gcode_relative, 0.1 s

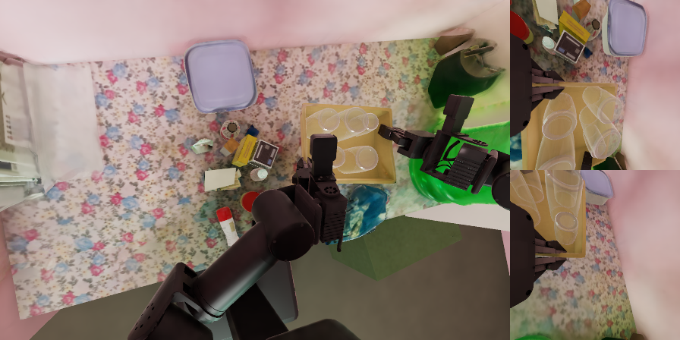R 376 -385 165, 52 10 -85, -11 -98 -19, 7. L 326 -145 149, 45 -26 -85, -14 -96 23, 5. Camera 327 145 782, 1 -24 -97, -18 -96 24

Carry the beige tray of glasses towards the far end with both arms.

T1 G91 G1 X-0.6 Y-4.6 Z-14.0 A0.0 B0.0 C0.0 S0.0
T2 G91 G1 X-0.4 Y-4.4 Z-14.1 A0.1 B0.2 C0.0 S0.0
